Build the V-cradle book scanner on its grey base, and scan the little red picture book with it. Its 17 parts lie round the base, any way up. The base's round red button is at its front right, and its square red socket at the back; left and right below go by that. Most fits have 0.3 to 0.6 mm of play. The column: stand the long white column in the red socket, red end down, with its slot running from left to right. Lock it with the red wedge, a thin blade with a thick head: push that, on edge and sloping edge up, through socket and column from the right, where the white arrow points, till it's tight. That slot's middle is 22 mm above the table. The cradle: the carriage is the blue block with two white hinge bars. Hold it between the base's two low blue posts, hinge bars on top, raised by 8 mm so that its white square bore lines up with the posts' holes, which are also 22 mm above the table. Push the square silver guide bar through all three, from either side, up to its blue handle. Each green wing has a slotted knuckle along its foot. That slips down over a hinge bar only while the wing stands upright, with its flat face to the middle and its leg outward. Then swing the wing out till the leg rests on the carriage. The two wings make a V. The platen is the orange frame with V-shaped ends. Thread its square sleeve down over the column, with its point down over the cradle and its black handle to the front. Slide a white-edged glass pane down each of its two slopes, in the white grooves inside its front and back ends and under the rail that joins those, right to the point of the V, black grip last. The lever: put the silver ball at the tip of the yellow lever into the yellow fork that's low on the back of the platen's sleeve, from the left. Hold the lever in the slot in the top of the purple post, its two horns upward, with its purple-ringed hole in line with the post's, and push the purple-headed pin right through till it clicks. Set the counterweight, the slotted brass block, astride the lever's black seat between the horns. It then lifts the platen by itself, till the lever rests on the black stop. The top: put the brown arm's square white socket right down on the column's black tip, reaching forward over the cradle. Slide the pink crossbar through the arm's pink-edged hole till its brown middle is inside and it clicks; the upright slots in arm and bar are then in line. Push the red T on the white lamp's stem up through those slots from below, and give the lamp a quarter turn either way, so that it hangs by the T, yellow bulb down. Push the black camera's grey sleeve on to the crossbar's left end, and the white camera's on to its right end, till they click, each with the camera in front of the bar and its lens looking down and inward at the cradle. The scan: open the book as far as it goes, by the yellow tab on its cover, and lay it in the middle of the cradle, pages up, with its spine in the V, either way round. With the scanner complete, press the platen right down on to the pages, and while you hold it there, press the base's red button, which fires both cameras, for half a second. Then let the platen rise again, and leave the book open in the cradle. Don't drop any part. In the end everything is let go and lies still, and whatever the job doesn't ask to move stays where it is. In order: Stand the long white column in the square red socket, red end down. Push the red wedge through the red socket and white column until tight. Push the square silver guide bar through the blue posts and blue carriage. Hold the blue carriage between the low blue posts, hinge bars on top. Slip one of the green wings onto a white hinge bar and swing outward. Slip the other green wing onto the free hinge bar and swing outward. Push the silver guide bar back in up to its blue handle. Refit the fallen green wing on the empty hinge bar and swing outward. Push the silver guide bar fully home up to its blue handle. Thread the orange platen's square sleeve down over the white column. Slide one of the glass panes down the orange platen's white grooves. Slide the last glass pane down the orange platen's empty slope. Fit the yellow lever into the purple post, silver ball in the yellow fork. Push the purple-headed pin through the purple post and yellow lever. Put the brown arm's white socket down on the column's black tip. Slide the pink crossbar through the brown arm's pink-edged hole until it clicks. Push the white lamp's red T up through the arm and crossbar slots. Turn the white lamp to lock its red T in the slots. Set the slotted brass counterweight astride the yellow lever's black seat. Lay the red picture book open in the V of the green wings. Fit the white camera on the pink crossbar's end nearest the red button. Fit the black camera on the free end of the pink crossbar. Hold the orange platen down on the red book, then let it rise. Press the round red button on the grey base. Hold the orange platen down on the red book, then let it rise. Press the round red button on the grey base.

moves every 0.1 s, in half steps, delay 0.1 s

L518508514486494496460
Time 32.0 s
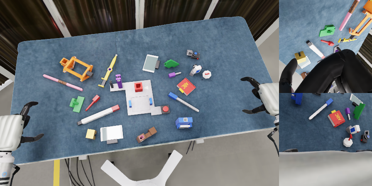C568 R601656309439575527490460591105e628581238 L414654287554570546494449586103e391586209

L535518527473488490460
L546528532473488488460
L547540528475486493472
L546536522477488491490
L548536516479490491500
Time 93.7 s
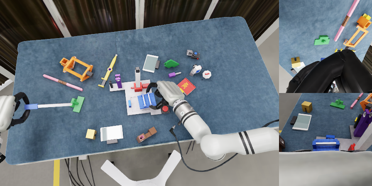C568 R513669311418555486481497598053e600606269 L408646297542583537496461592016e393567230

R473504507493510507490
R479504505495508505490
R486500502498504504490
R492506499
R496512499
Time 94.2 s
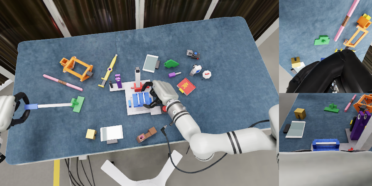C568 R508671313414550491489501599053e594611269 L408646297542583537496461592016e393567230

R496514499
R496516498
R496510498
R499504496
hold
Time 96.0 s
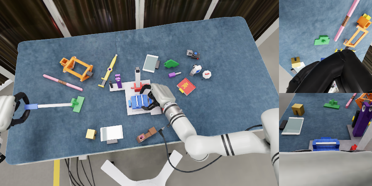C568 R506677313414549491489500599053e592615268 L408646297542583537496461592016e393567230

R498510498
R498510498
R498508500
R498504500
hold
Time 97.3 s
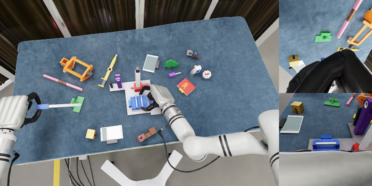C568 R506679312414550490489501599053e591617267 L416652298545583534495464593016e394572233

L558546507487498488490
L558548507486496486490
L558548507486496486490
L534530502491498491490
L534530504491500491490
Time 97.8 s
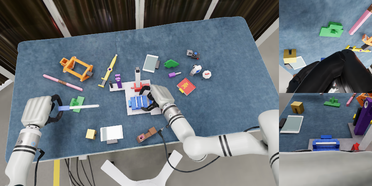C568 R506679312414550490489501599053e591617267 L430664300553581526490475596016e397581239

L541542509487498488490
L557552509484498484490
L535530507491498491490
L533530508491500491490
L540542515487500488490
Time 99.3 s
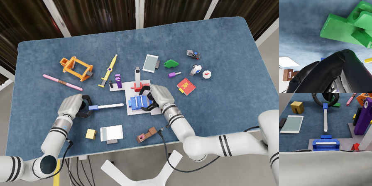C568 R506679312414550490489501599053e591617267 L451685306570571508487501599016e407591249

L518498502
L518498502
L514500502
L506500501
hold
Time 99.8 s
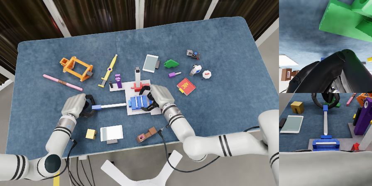C568 R506679312414550490489501599053e591617267 L454685307570571508487501599016e408592251

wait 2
L506500499498498498490
L510502499499498496490
L514500500
L516500502
L512498502
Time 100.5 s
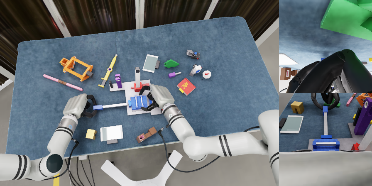C568 R506679312414550490489501599053e591617267 L456686307571570509486502599016e409593251

L512498500
L510500501
L516500502
L516500500
L516498500
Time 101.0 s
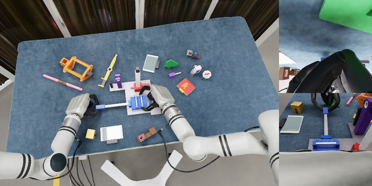C568 R506679312414550490489501599053e591617267 L459685307571570509486501599016e410594252

L512500500
L512500500
L512500502
L514500502
L516498500
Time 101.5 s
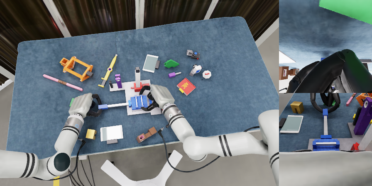C568 R506679312414550491489501599053e591617267 L461686307571570509486502599016e412595253

L516498500
L516500500
L518500500
L518500502
L516500502
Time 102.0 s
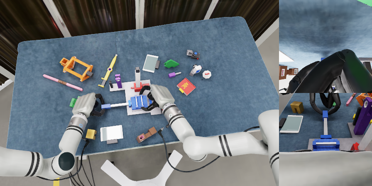C568 R506679312414550491490501599053e591617267 L464685308571570509486501599016e413596254

L514500500
L516500500
L516498502
L516498502
L516500502
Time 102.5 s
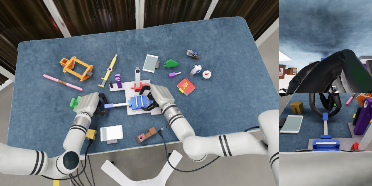C568 R506679312414550491490501599053e591617267 L467685308571570509486501599016e415597255

L516500502
L516500502
L516498502
L514498502
L514500502
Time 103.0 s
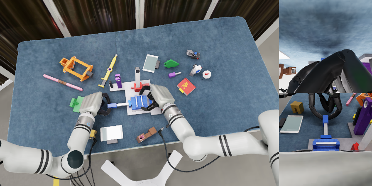C568 R506679312414550491489501599054e591617267 L471685309571570509487502599016e418598256

L516500502
L516498502
L516498502
L516500502
L514500502
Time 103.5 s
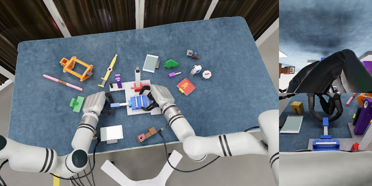C568 R506679312414550491489501599054e591617267 L474685309571570509486502599016e420599257

L514500502
L516498502
L514498502
L512500502
L512500502
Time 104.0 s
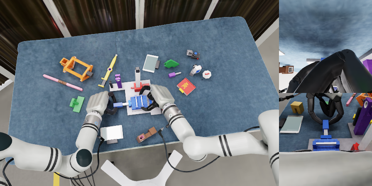C568 R506679312414550491489501599054e591617267 L477685309571570509486502599016e422600258

L512500502
L512500502
L512498502
L512498502
R504500501 L514500502
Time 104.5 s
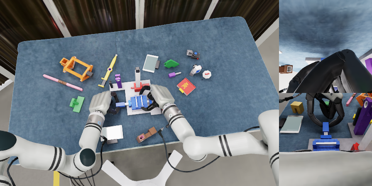C568 R506679312414550491489501599054e591617267 L480686310571570509487502599016e424601259

R506500501 L516500502
R504498501 L516498502
R504498501 L514498502
R506500501 L512500502
R504500501 L510500501
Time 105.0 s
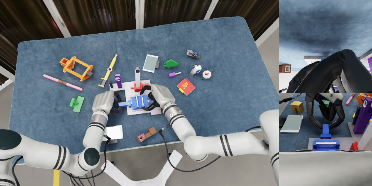C568 R506679313414550491490501599054e592616267 L483686310571570509486502599016e426602259

R504500499 L508500501
L506498501
L504498501
L504498501
L504500501
hold
hold
R500500500 L500500500
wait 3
R500500500500500500526
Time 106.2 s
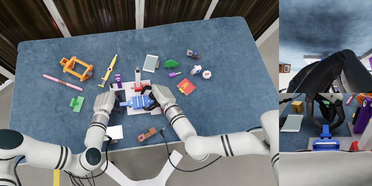C568 R507679313414550491490500599054e592616267 L484686310571570509486502599016e427602260

R500500500500500500526
R500500500500500500519
R504500502500500500506
R504500502
R504502502
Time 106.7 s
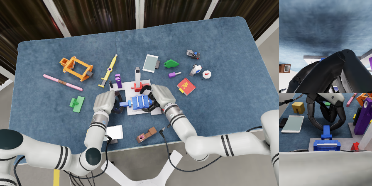C568 R507679312413549490489501599065e593616267 L484686310571570509486502599016e427602259

hold
R514494502
R524488501
R520490503
R528484504
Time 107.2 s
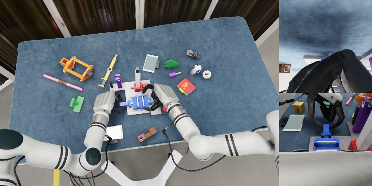C568 R510678313413549490489501599065e595614266 L484686310571570509486502599016e426602259

R544472506
R535480507
R514494504
hold
hold
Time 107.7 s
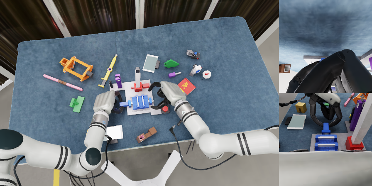C568 R515674313414549490489501599065e601610266 L484686310571570509486502599016e426602259

hold
L500500500500500500522
L500500500500500500522
L500500500500500500511
hold
hold
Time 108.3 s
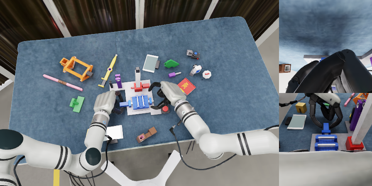C568 R515674313413549490489501599065e601610266 L484686310571570508487502599025e426602259

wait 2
L486490498
L474482497
L462468499
L460458497
L474474501
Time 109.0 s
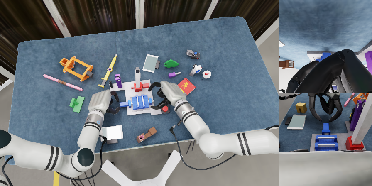C568 R515674313413549490489501599065e601610266 L479681309572569508487502599025e422598259

L490494501
hold
hold
R514488516503500492460 L480486497505504505500
R528478532504500486460 L460470497511508507500
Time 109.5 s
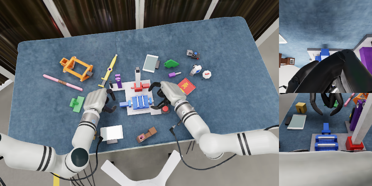C568 R516674314414550490489501599057e601609267 L476678309571570509487501599025e419594258

R531470552506500487473 L440464498515506510500
R530472560508498485490 L434466495515506510500
R527476556508496487500 L441472492513506508500
R527480556508498485500 L441472490513502510500
R530484560509498481500 L437472486513502512500
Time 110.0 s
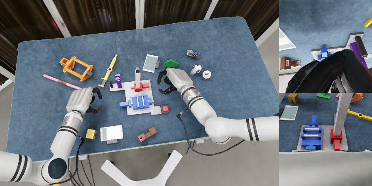C568 R524669326421561492488497599019e602598272 L462670308566574513493488599025e410588253

R528482560510498483500 L437474488513502512500
R533486559510498483500 L435474488513498512500
R535490559509498481500 L437472486513498512500
R535490559508498483500 L439474486511498511500
R535492557508500485500 L437472486511498511500
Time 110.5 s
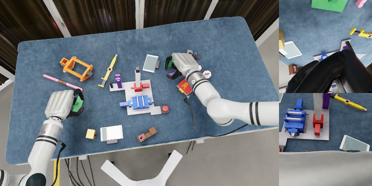C568 R532666341432573496485492599019e600590276 L446663304558578522495477597025e402583246

R539498557506504483500 L436472484511498511500
R535500555504504484500 L438474484509496511500
R526504546502504488500 L440474484507496509500
R523510539499506490500 L437470486507498509500
R518512535499506490500 L437472486507498511500
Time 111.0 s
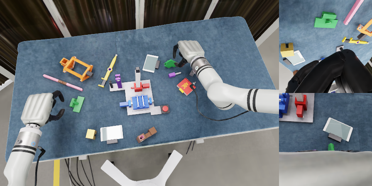C568 R542666355442582501488490599019e597586279 L431656301551581529495469595025e397577239

R504510519499502494500 L437472488507498509500
R496504503 L443474489505498507500
R494502497 L449478491505500507500
R496502498 L461482493503500504500
R496502498 L476492495
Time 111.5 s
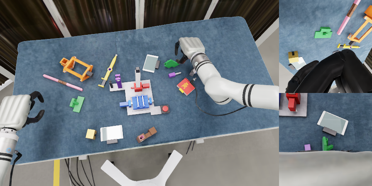C568 R544667358445584502489491599019e595586280 L417649298546582534496464593025e394570234

R496502498 L482494498501500504500
L480492497
L478492497503500504500
L482494498
L486496496
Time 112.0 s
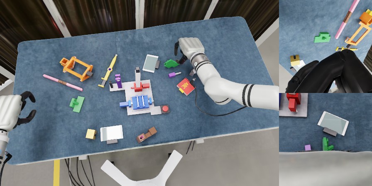C568 R543667358445584501489491599019e595586281 L412647297543583536497462592025e393568232

L486494498
L484496498502500502500
L484496498
L490498497
hold
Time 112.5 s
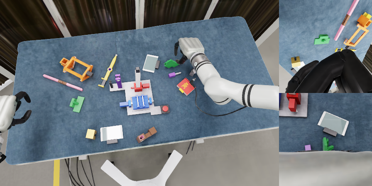C568 R543667358445584501489491599019e594586281 L409646297543583537497461592025e393567231

hold
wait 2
R492514501
R486524502502502500500
R486522502
R488518502
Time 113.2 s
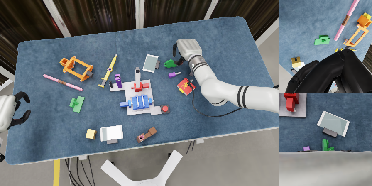C568 R541670358445584502489491599019e593589281 L408646297542583537497461592025e393567231

R492514503
R492514501
R492512501
R494506501
R494506501
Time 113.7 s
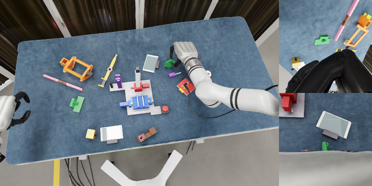C568 R539674358445584502490491599019e590593281 L408646297542583537497461592025e393567231

R496510501
R494512499498500500500
R496506499
hold
hold
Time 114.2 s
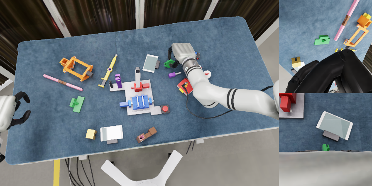C568 R538675358445584502490491599019e589594281 L408646297542583537497461592025e393567231

hold
hold
R500500500500500500483
R500500500500500500483
hold
hold
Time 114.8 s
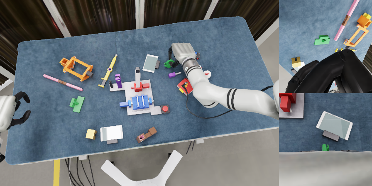C568 R538675358445584502490491599005e589593281 L408646297542583537497461592025e393567231

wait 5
R500480500502496500500
R500462500502494498500
R501458496507482493500
R498462488509470491500
R495468473509466489500
R498468469510466487500
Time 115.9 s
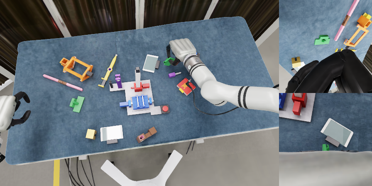C568 R536667356450586497472487595005e594588280 L408646297542583537497461592025e393567231

R491470464511466489500
R491472461511468489500
R488478454512468487500
R486476452514468488500
R483482447513468490500
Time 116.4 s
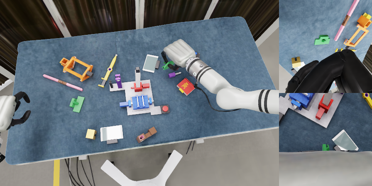C568 R531660345461592493443482580005e602583276 L408646297542583537497461592025e393567231

R481488447513468490500
R477494443516470488500
R475496440516470488500
R472500440516470488500
R471504444518470486500
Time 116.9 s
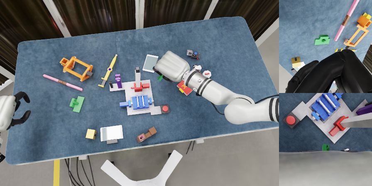C568 R524658330473596497420480556005e606581274 L408646297542583537497461592025e393567231

R467508443518470488500
R465510443518470488500
R463514447516472486500e482502514
R462514451516470486500e478502517
R462512455516468488500
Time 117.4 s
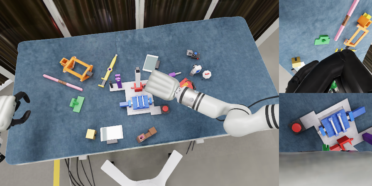C568 R516660317486599508406484529005e604582275 L408646297542583537497461592026e393567231

R465514461516470488500
R479508477509484493500
R482508482509484493500
R478508481511478489500
R480508481509480491500
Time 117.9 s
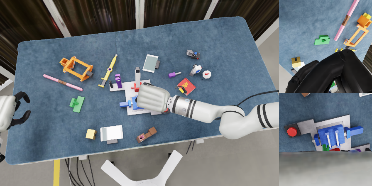C568 R509663309492598518401491507005e600582278 L408646297542583537497461592026e393567231

R483506488511480489500
R487508488514476488500
R489504493511480491500
R498508500504492497500
R502512502
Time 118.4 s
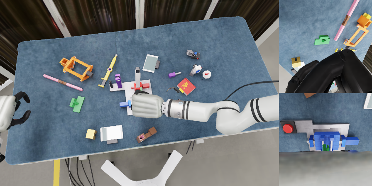C568 R506665306496597526401499489005e595581281 L408646297542583537497461592026e393567231

R500514500
R500514498
R500510500
R500504500
hold
